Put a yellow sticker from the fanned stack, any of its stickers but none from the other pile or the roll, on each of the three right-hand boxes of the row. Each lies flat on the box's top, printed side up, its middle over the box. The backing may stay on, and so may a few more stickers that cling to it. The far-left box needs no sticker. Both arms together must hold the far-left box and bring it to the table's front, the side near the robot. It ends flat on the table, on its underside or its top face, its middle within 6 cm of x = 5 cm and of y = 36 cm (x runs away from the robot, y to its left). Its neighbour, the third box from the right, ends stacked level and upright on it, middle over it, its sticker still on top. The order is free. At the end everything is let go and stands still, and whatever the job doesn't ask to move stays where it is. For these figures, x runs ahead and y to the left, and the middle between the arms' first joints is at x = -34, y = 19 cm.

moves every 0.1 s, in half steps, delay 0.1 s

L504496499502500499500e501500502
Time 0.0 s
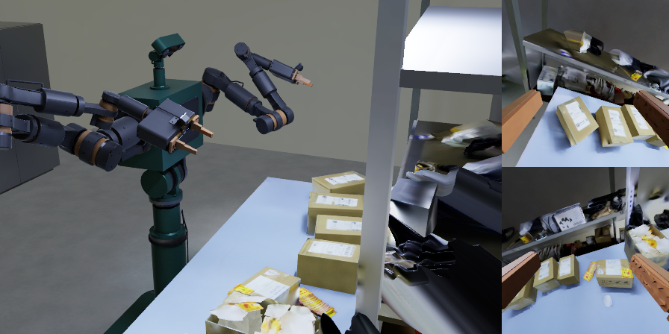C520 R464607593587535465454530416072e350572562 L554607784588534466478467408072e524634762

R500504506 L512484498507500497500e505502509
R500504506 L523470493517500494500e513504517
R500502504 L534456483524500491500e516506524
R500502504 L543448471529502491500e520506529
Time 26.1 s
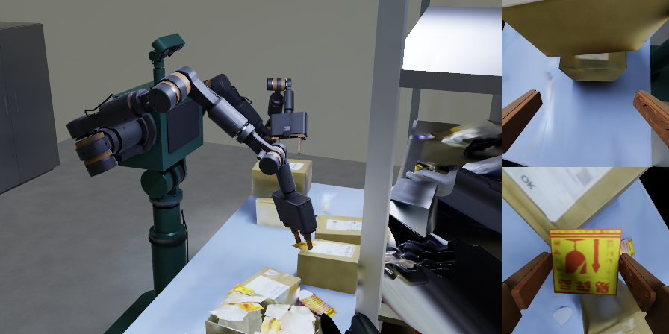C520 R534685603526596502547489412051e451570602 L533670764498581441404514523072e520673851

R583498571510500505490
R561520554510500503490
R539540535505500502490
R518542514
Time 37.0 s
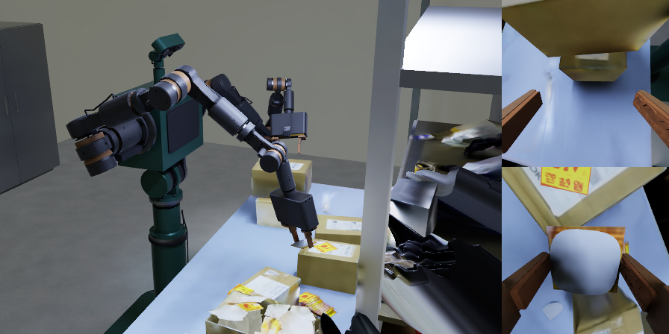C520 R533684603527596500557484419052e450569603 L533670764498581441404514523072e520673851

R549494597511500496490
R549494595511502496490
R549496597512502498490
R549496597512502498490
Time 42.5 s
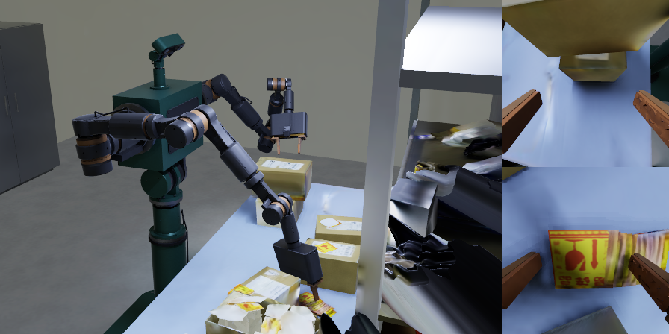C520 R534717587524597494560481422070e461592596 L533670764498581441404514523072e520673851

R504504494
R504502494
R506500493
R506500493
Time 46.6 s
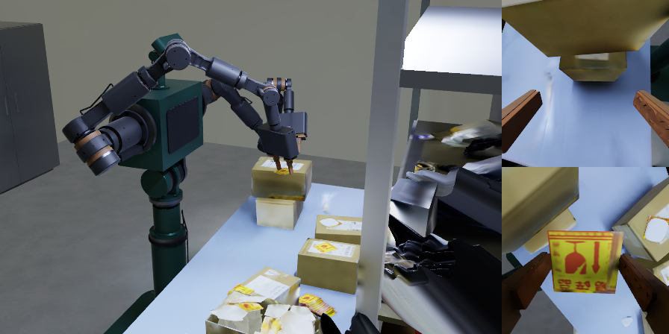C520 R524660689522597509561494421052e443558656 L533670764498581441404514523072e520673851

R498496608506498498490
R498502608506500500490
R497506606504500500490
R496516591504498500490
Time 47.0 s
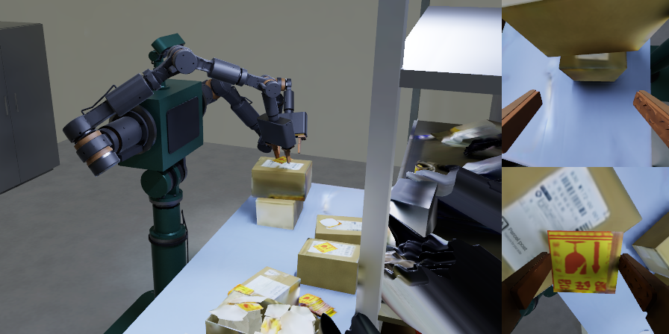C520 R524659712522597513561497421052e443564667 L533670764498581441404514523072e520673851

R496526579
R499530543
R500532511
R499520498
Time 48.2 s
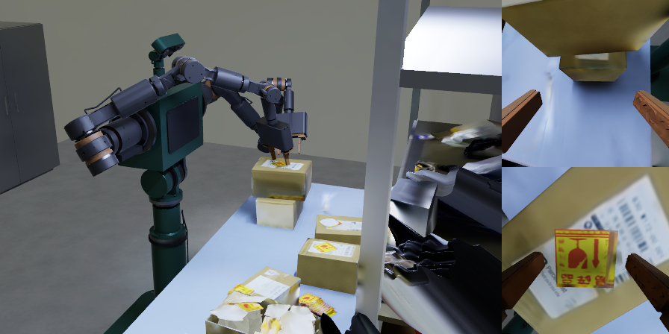C520 R523666726521596516561499421065e446572674 L533670764498581441404514523072e520673851

hold
R499468498500500500505
R497436497500500500505
R483438472
R465450447
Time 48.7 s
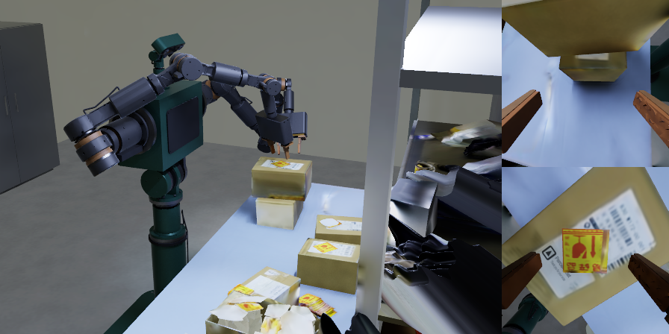C520 R523660725521597516562499421070e444569674 L533670764498581441404514523072e520673851

R454458434
R450468429
R448472424
R448470424
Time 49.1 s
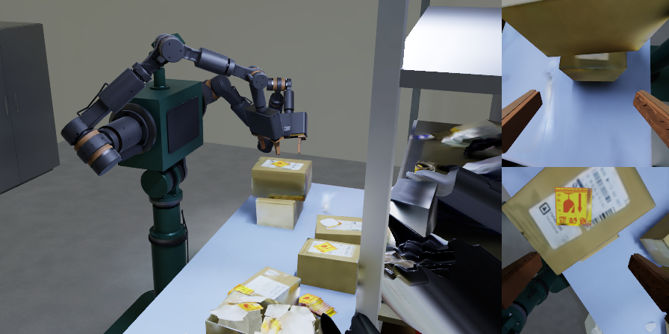C520 R512651710521597516562500421070e433553665 L533670764498581441404514523072e520673851

R469482458
R495494491
hold
hold
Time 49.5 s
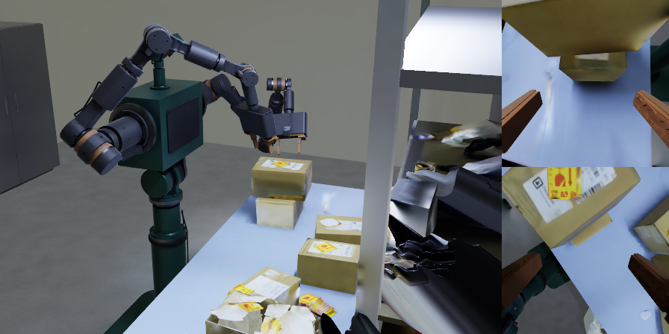C520 R507647702521596515561499421070e427547659 L533670764498581441404514523072e520673851

hold
hold
hold
hold
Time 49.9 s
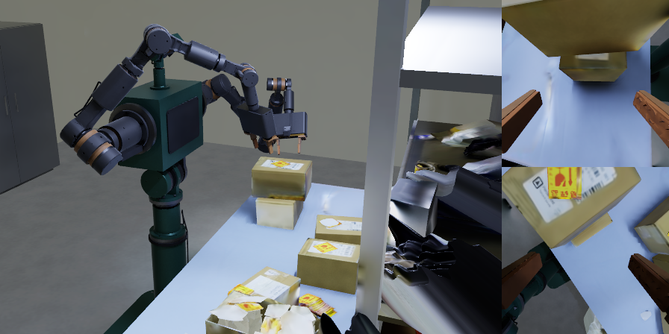C520 R507647702521596515561499421070e427547659 L533670764498581441404514523072e520673851

hold
hold
hold
hold
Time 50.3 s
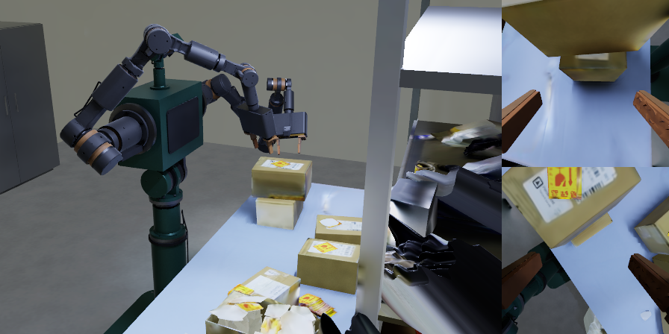C520 R507647702521596515561499421070e427547659 L533670764498581441404514523072e520673851

hold
hold
hold
hold
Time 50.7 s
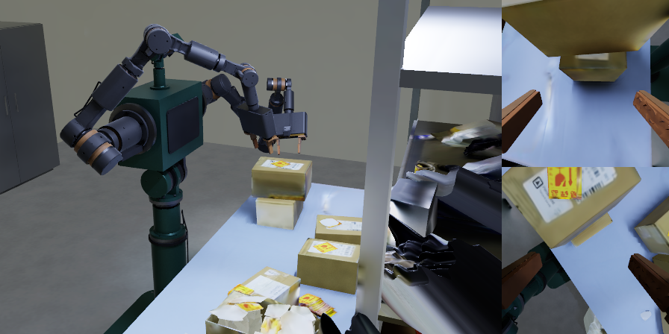C520 R507647702521596515561499421070e427547659 L533670764498581441404514523072e520673851

done
